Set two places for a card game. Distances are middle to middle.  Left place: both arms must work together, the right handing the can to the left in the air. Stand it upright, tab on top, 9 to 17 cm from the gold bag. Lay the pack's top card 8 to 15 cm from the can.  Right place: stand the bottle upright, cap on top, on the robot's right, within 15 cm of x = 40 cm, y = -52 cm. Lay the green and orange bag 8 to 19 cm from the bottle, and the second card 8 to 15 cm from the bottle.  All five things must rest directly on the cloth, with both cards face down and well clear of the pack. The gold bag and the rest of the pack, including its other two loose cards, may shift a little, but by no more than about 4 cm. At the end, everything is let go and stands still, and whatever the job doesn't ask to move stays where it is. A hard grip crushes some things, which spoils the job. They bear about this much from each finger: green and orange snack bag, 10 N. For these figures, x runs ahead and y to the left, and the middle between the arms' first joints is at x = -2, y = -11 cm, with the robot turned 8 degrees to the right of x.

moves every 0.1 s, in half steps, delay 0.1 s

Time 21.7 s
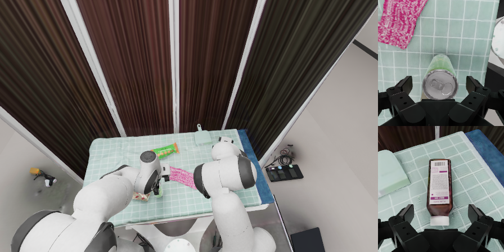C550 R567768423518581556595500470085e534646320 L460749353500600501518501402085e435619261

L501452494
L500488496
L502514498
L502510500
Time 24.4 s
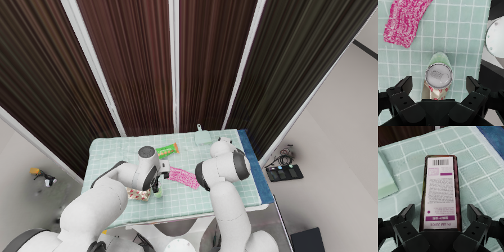C550 R570784435517581556596500471073e537662333 L461745352500600500518500402085e433620256

R502498500500500500460
R500498500500500500460
R500498500500500500460
R500476500498500502460e530466488 L515494506500496500500
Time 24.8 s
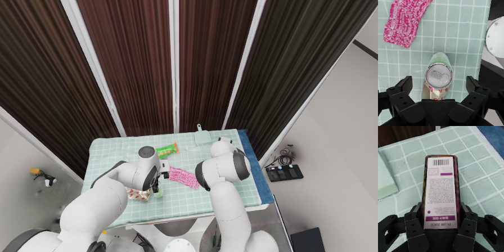C550 R570784435517581556596500471055e541659332 L461745353500600500519500402085e434620256

R500452500496500501460e551440476 L531490510500490502500
R500446496489502507490 L552504517500484502500
R502464496491502507490 L537510511498490502500
R500486496489500509490 L540522515500488502500
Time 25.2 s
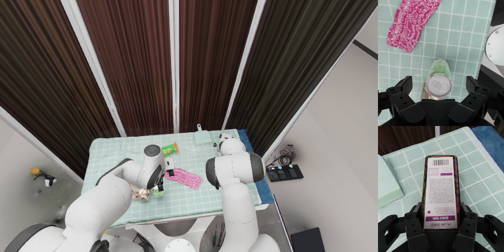C550 R570776435515584552595502470055e551652329 L469746354500600500525500403085e435619259

R500490500491500507490 L521510511500490502500
R494472499485502510490e596472474 L541516513502488502500
R500460498482504512490 L546524518502482502500
R499466488478502515490 L564532524501480504500
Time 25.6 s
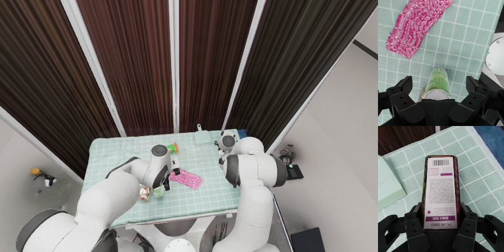C550 R570773434510590543594506467055e567647325 L476749357499600501536502407085e439619267

R498472488480502516490 L564534522500480504500
R494474483480502516490 L559528525502478502500
R495474479478502513490 L558528523504478502500
R499472478478502513490 L560530521501480504500
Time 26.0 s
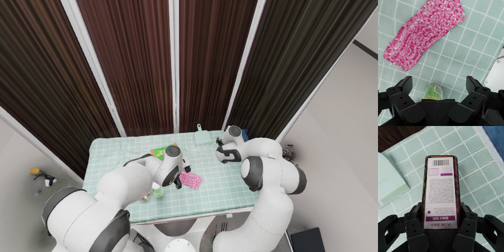C550 R569768431500596529592511464055e579644320 L489755361497600502550503413085e443621280

R501476476478504513490 L562532522501480504500
R497480475478504513490 L561530526502480502500
R497480473478502513490 L562530522502480502500
R497480473478502511490 L562534520502478502500
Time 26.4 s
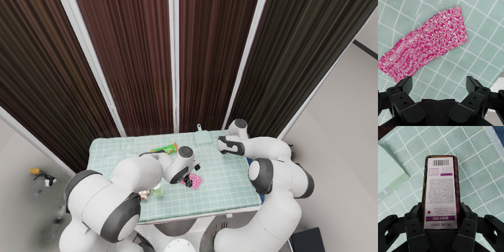C550 R569764426491599515590514459055e583643317 L501761365496600502562504422085e448624292

R499482472478504513490 L562534522503478504500
R499484474478504511490 L560534521504480502500
R500484470476504513490 L556538523502480502500
R498484466474504515490 L552542522502480502500
